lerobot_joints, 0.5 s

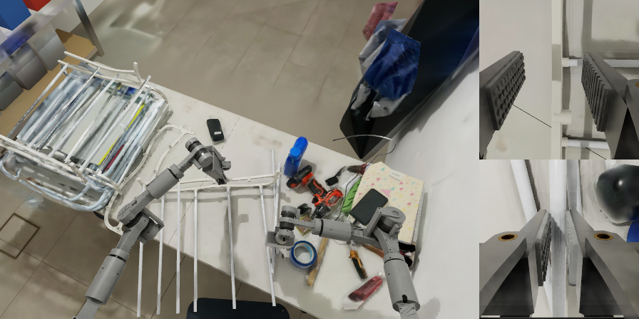R joints -26 79 27 -92 58 91 87, 392 -120 50, 14 -1 -99, -6 -100 0, 10. L joints 7 91 -55 -45 -59 87 36, 633 96 169, 16 -30 -94, -98 -13 -13, 42. Camera 74 31 1307, 49 1 -87, 6 -100 2
{"right_j1.pos": -25.7, "right_j2.pos": 78.6, "right_j3.pos": 27.3, "right_j4.pos": -91.9, "right_j5.pos": 58.2, "right_j6.pos": 91.2, "right_j7.pos": 86.7, "right_grip.pos": 13, "left_j1.pos": 7.1, "left_j2.pos": 90.8, "left_j3.pos": -55.3, "left_j4.pos": -44.9, "left_j5.pos": -59.5, "left_j6.pos": 86.7, "left_j7.pos": 36.0, "left_grip.pos": 52}

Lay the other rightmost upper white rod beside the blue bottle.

{"right_j1.pos": -25.5, "right_j2.pos": 77.3, "right_j3.pos": 28.7, "right_j4.pos": -87.0, "right_j5.pos": 59.1, "right_j6.pos": 88.8, "right_j7.pos": 80.4, "right_grip.pos": 0, "left_j1.pos": 7.1, "left_j2.pos": 90.7, "left_j3.pos": -55.3, "left_j4.pos": -45.2, "left_j5.pos": -59.5, "left_j6.pos": 86.9, "left_j7.pos": 35.8, "left_grip.pos": 55}
